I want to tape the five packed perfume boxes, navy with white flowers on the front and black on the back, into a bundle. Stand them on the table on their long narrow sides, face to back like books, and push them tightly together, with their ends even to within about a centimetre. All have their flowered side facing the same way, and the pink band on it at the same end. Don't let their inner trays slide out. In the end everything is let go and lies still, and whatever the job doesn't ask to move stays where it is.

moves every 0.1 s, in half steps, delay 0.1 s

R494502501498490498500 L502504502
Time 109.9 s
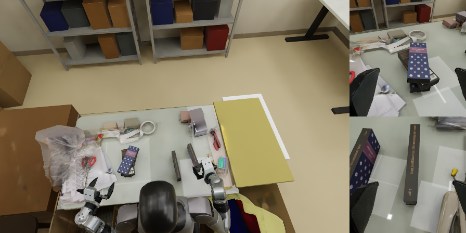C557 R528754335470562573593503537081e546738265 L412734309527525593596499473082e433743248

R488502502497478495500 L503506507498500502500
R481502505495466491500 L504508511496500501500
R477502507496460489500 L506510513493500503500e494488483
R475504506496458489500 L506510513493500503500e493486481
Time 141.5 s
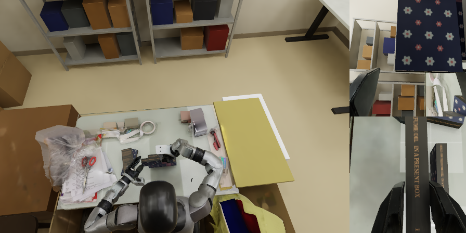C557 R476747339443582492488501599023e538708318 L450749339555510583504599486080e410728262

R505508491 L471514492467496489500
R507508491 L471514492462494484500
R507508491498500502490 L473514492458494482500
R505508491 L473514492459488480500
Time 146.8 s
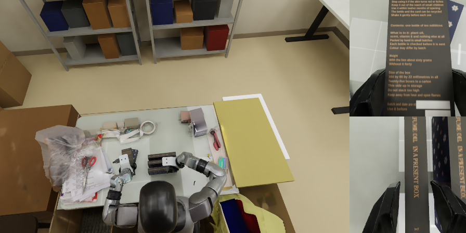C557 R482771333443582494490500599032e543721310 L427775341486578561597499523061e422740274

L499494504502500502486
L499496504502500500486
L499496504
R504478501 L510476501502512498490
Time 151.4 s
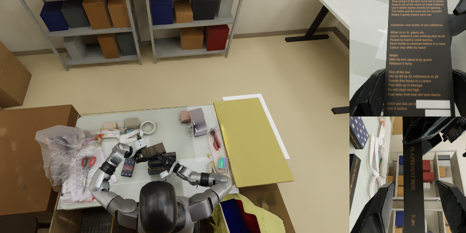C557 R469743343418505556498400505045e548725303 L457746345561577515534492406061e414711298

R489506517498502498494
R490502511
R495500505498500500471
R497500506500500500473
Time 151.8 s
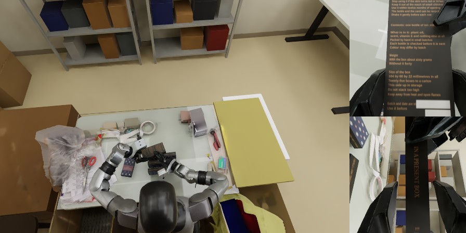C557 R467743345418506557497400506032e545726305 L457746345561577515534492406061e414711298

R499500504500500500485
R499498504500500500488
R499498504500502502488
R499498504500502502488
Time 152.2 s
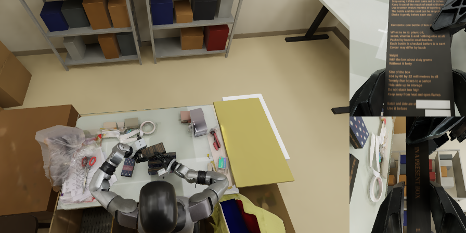C557 R467744345418506557496400506023e545726305 L457746345561577516534492406061e414711298

R499498504 L498500500500500500514
L498500500500500500513
L500500498500500500510
hold
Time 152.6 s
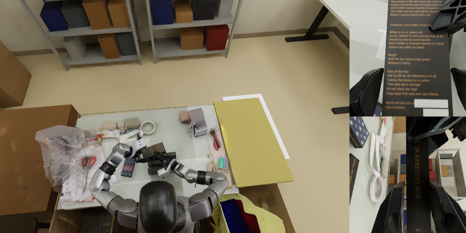C557 R467744346418506557497400506023e545726305 L457746345561577516534492406073e414711298

hold
hold
L491486493498506500508
L486468488496512499508
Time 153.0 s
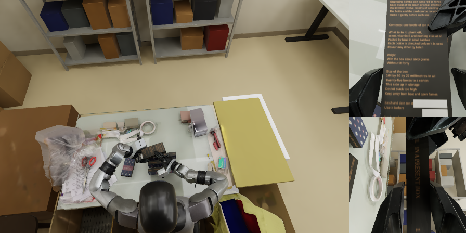C557 R467744346418506557497400506023e545726305 L457746345561577515533492406075e414711297

R503504494489500494490 L480460485495518503500
R506508489477500491490 L476464482497522508500
R509512481465500489490 L468484487502526516500
R511514477461502488490 L463498490507530521500
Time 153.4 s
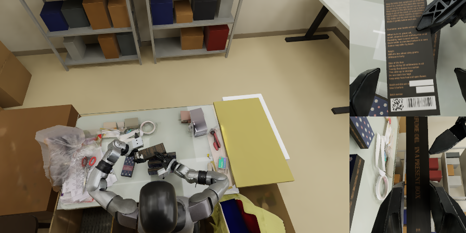C557 R468745345419514557494401514023e546725305 L454738343561579508523492403080e413706297

R512516473458502486490 L460512496513532524500
R512518471456502485490 L458520498518532527500
R514518472456504485490 L457524502522532528500
R516516472454504485490 L457528502522534528500
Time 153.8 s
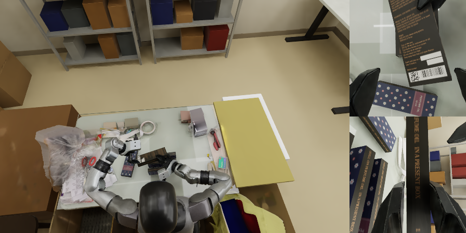C557 R470747341422534552486409539023e548723305 L447739342551586505505503400080e412704296

R519514470454506485490 L459532502523534526500
R521514471454506485490 L459534502523534526500e492492487
R521512467456508485490 L463534503521534523500e494492489
R523510467456508485490 L469534504519536521500
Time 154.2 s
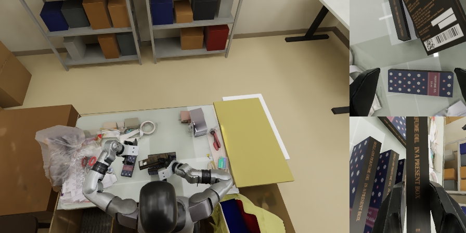C557 R472750336427554543481424563023e549721305 L441743343539592509483516403080e411704294

R523510467455510487490 L473534502515536520500
R525508469457510490490 L473534502513536520500
R524508471459510490490 L477534503511538522500
R523504469461508490490 L481536503509540522500
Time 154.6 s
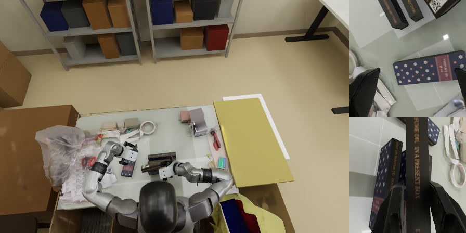C557 R476751331434568531481445581023e549719306 L436748344531595511460523411080e411704294

R522506471461510490490 L484536502507542523500
R521506471463510492490 L486534502505542523500
R520508473463510492490 L488532502505542523500
R520510473462508494490 L488530502505542523500
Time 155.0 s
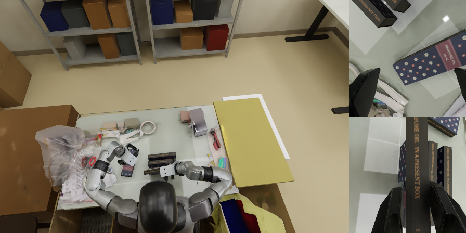C557 R480751326439577519484465592023e548719307 L435753345521597509436521426080e413706297

R518514476466508495490 L488530502505542523500
R517514482470508496490 L488528502505544521500
R516516486474506496490 L486528502507544519500
R514518488476504496490 L486526500507544519500
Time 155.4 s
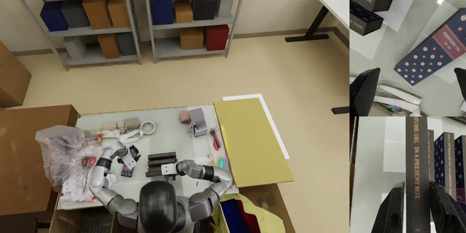C557 R482753323441581507488483598023e548719306 L433758346512599510417515446080e415707300

R511524492480504497490 L484526500507544519500
R509526495482504497490 L486524500506546517500
R507532497486502498490 L482522499506546515500
R504530501488500498490 L480520499504544515500
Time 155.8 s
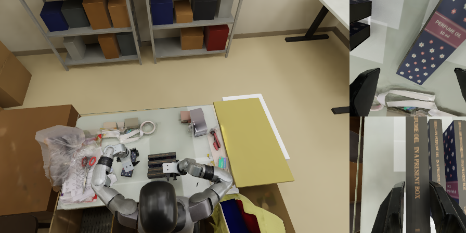C557 R484756322442582500491493599023e549720306 L432762346506599513405510471080e417708302

R502522502494498499490 L484514498502530510500
R502520502 L486510500503528508500
R502518500496498499490 L488510500503526507500
R502518500 L484510500503526508500
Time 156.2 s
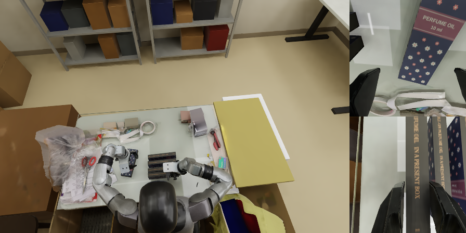C557 R484760323443582497491497600023e548721305 L430764347504599515401506490080e418708303

R502514500 L488508498501520506500
R502514498 L492506499501520506500
R502514498496498499490 L490508499503520507500
R500514498 L488510498503522507500
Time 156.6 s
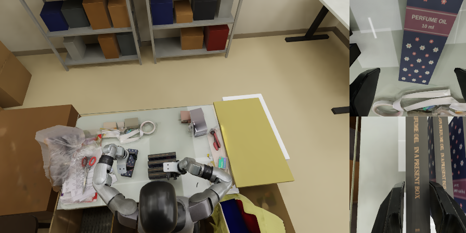C557 R484762324443582496491498600023e548721305 L429765347504599516400504503080e418707303

R502514500 L486510498503524508500
R502510500 L488510498501516506500
R502506498 L490506499499508506500
R501504496 L492504499
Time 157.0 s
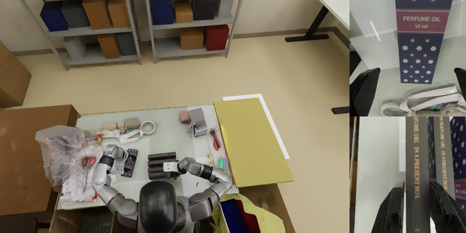C557 R484764324443582496491499600023e548722305 L428766347504598518401502514080e417707302

R501504496 L494504497
R501504496 L496504497
R503504496 L496504497
R503502496 L496504497
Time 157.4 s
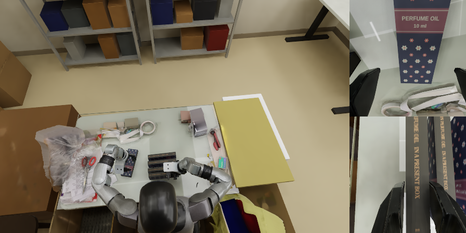C557 R484764324443582495490499600023e548722305 L428766347504598518401501515080e417707303

L496502497
hold
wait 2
R496516499 L497520504
R490530499 L497540508498498500500
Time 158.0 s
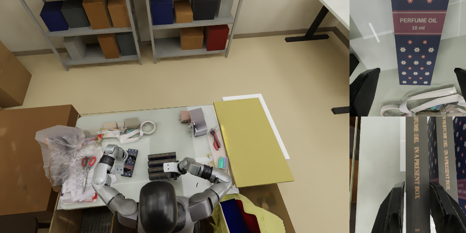C557 R484764323443582495490499599023e548722305 L427767346503598517401501515080e418707303

R490534501 L494558511
R494530501 L495566509
R498524502 L491556507
R498518500 L491542507
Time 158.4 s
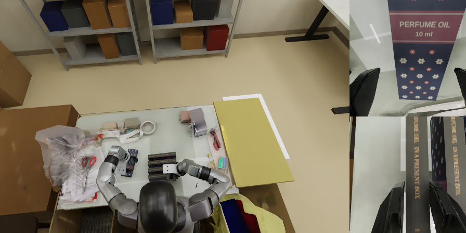C557 R483770323443582494490500599023e547724304 L428776348504599516401502515080e421711305

R498510500 L492524503
R498504500 L494516499
R498504500498502500514 L494510497498500502466
R498504500498502500508 L496508497498500502466
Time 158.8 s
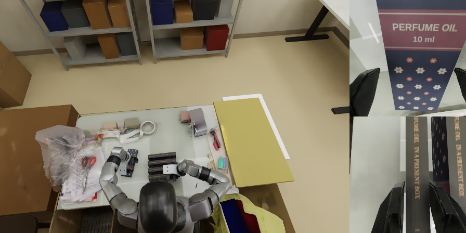C557 R483771323443582495489499599025e547725304 L427779349504599517401501514074e423713306

L496504497498500502480
L496502497498502502487
L496504497498502502487
L498504498500502502487
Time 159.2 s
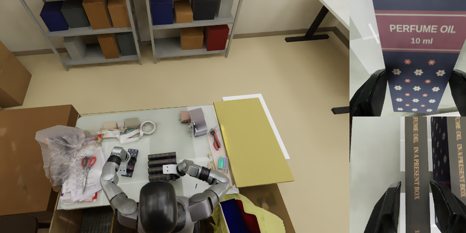C557 R483771323443582495490500599031e546725304 L427780349504599516401501514061e423713307

L498502498
R502470500 L511478494498490498490
R504438501 L520452489499478496490
R501420510502492500500 L544438488497468481490
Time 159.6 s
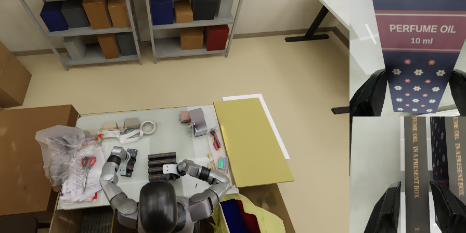C557 R483769324443582495491500600031e546724305 L426778349500599516401498511061e423713306

R495422518504488503500 L564434491498464471490
R492438529504484503505 L572438494501462466490
R491450533504484503505 L569440496503462464490
R492458539500492502506 L566446506508462463490
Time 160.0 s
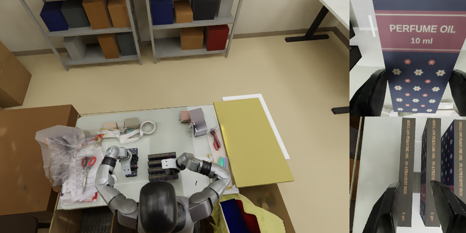C557 R482757327443582492483498599034e546718309 L433769346507599515401509489061e418712302

R494464538496498501500 L559452509507462465490
R494466538492508501500 L553460510509462465490
R495466534490512501500 L549462513511460465490
R498470530488518500500 L542466514515460468490
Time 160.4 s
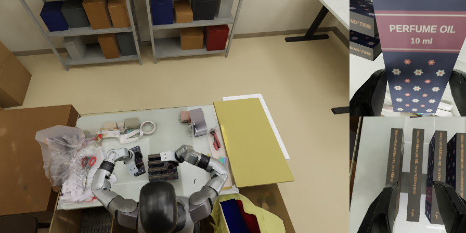C557 R481751333443581489482500598038e543714313 L441764346519596521409525467061e415714298

R498474526488518500500 L540466518517460468490
R498476524488518500506 L536466519519460470490
R499476522490518501506 L535466521521460471490
R499476522490520501500 L531466521522460473490
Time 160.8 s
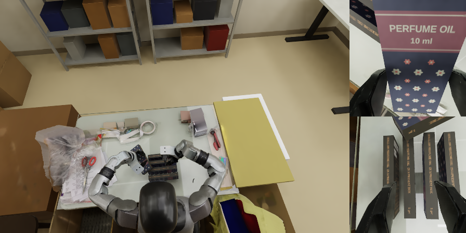C557 R481747337443581489492508599042e541712316 L446761347527590533424541450061e412716293

R497476522490520501500 L529466521524460473490
R495476523490520502500 L527466520526460474490
R496476524490520502500 L525466522530460476490
R497474522490518502500 L525464520532464478490
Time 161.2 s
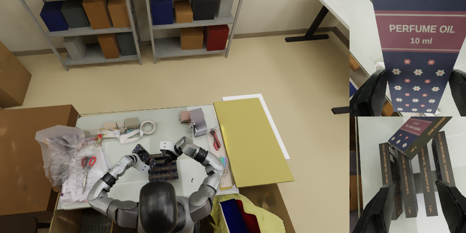C557 R480745340442581490504515599044e538711317 L451759349529582549444556439061e411720288

R495474521490518502500 L521464519533464481490
R493474521490518502506 L520464517537468481490
R493476521492520503506 L518462515539468482490
R491474521492520503505 L517464511539472484490
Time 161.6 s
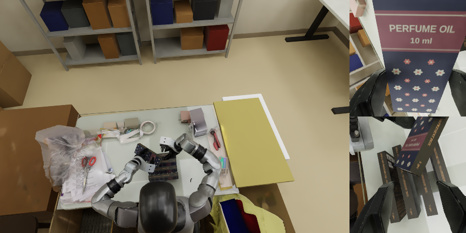C557 R480742343440580490514522597048e536709319 L455756351526569567464571440061e414727286

R491474519492518503500 L517464507541476484490
R489472519493518503500 L514464504543478484490
R487474518493518503500 L516464502542480486490
R485474518493518503505 L516462500542482486490
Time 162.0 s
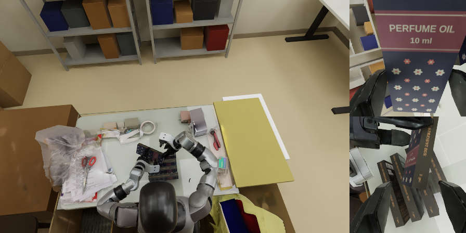C557 R478739346439579492524528593051e533708320 L458753351521552583480585452061e418734283

R487474518493516503505 L516462500542482488490
R492480513496512501500 L508472499529488492490
R497486508 L502480500517494496490
R497490504 L498488498508498499490
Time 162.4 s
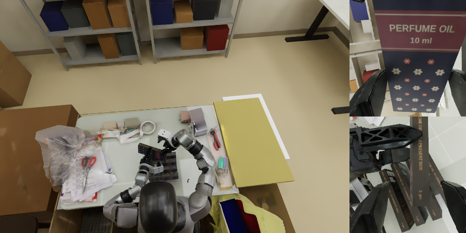C557 R476737348438578494532532589055e530707322 L461749352515534593489594467061e423740280

R497488504 L500490498
R497488504 L500490498
R497490504 L502490498
R498492502 L502490498
